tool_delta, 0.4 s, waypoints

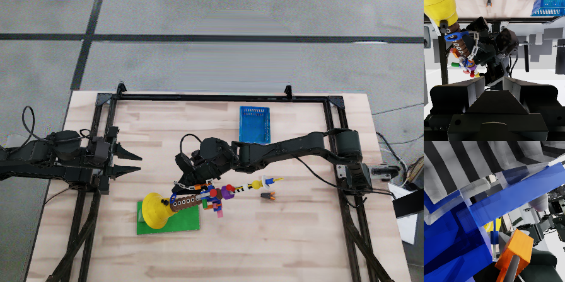R -103 866 233, -84 36 -41, -50 -80 32, 10. L -210 796 294, 97 23 -2, 2 0 100, 24. Camera 1045, 0 91 42, 100 0 0

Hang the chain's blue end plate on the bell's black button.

R501495500500500500490 L500500500500500500501
